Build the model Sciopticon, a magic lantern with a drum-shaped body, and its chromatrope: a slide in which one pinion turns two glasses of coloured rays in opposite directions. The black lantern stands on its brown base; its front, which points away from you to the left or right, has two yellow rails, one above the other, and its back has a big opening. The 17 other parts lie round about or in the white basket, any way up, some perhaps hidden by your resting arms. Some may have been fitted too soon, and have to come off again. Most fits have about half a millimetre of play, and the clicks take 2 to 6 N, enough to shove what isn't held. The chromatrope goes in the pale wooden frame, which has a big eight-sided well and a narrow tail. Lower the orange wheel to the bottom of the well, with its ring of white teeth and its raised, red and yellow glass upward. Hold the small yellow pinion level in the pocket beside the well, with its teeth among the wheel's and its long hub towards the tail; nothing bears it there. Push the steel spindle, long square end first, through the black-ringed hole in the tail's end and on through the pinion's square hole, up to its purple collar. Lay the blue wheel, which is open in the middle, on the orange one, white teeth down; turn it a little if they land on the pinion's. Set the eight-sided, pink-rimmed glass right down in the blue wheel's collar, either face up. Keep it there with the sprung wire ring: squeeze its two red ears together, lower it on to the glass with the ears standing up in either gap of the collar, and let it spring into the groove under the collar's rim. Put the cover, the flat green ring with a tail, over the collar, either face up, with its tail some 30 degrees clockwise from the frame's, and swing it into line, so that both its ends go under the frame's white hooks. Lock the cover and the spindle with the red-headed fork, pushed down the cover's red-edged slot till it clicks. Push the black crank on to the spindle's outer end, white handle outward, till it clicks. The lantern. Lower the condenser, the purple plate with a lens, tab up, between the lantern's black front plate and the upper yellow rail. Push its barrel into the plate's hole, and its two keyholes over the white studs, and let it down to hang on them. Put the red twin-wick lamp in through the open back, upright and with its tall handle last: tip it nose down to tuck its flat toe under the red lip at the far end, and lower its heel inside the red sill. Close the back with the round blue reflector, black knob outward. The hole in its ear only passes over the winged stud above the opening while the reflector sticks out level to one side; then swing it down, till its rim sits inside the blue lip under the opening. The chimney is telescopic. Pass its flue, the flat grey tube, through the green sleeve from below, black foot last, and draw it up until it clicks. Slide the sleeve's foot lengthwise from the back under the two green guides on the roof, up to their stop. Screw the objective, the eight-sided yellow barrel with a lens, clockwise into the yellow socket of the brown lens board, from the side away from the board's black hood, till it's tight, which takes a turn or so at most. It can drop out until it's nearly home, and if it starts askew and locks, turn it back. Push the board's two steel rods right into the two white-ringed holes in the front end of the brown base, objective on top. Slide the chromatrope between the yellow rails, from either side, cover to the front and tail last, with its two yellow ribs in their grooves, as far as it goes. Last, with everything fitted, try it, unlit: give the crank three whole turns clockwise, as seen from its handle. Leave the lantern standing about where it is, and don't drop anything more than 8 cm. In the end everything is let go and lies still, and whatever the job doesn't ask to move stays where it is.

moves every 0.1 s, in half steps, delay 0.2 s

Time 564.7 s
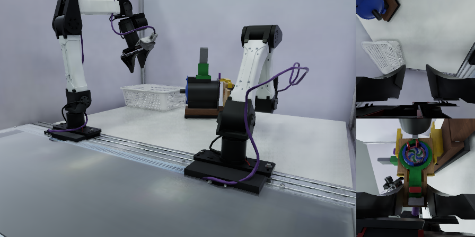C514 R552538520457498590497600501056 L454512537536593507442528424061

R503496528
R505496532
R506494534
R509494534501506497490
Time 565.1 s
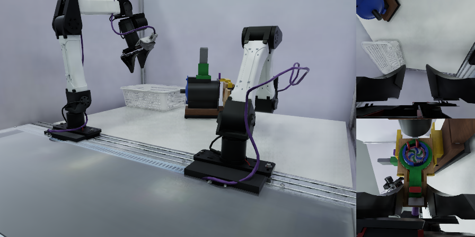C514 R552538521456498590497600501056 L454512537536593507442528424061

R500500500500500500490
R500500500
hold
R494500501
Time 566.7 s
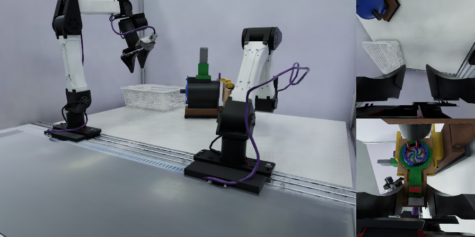C514 R553538523456498590497600501056 L454512537536593507442528424061

R514492527502510499490
R514492527502510499490
R513492525502510499490
R513492525502510499490
R512492528500510500506
R511492531500510500500
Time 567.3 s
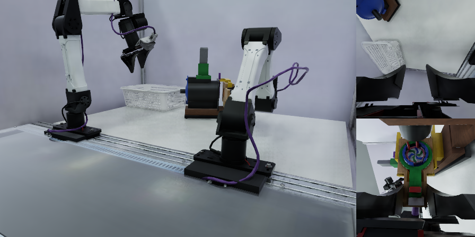C514 R553538523456498590497600501056 L454512537536593507442528424061

R510492533499510498500
R510492533499508498500
R507494528
R503494521
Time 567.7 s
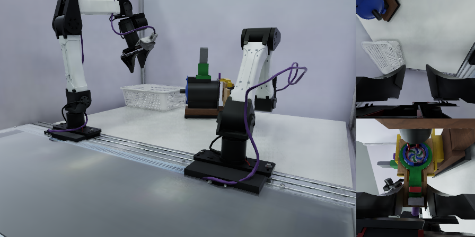C514 R553538525457498590497600501056 L454512537536593507442528424061

R501494521500500500500
R501494521498498501500
R500494519
R500494519
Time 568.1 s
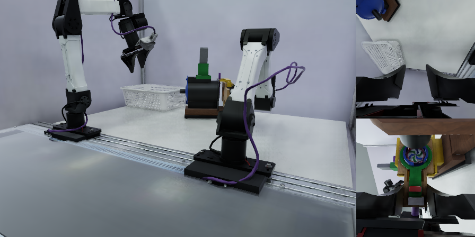C514 R553537528459499591497600500056 L454512537536593507442528424061

R499494514
R498494513
R499494510
R498494508
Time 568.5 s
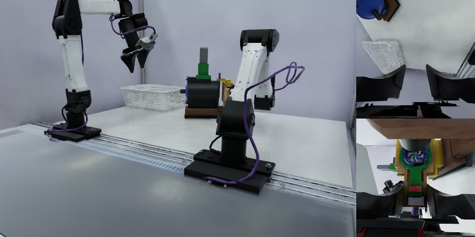C514 R553537529459499591497600500056 L454512537536593507442528424061

R498496508
R498496504
R497496502
R498496501
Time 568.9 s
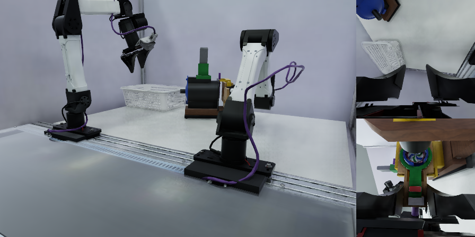C514 R553537530459499591497600500056 L454512537536593507442528424061

R498496501
R500496507
R500496512500500500500
R502496515502502499500
R506494518
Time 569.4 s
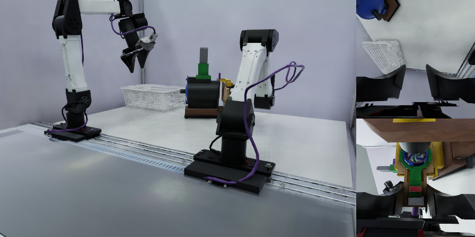C514 R553537530459499591497600499056 L454512537536593507442528424061

R508494521502506499500
R509494523502508499500
R509494523503508498500
R513492525503510498500
